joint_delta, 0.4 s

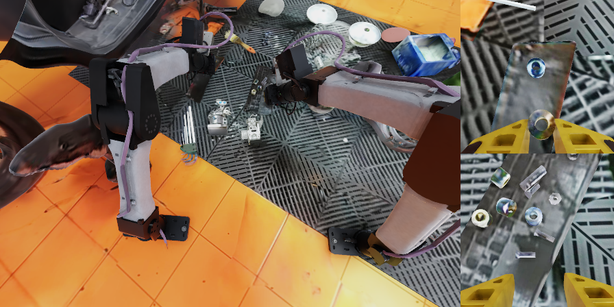R joints 31 125 90 -22 8 13, 471 -53 55, 54 16 -83, 27 -96 -1, 37. L joints -9 139 107 -16 0 -1, 611 210 46, 67 -11 -74, -15 -99 1, 17. Camera 75 68 565, 30 5 -95, 7 -100 -3

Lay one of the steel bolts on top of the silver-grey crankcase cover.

R504509509504511505501 L501496498509491503483
